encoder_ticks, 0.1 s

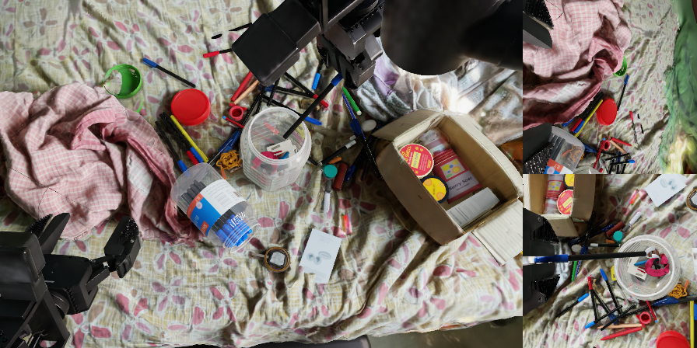R joints -120 -34 111 -101 -11 32 85, 510 -157 295, 12 -18 -98, 85 52 0, 7. L joints 20 17 19 -162 47 80 18, 375 225 171, 81 -12 -57, -16 -99 -1, 82. Camera 212 -8 753, 32 -4 -95, -11 -99 0
679,1664,3314,897,1923,2410,3014,7,2280,2238,2262,208,2586,2954,2252,82

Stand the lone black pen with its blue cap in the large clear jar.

689,1759,3346,913,1967,2485,3010,0,2280,2238,2262,208,2586,2954,2252,82
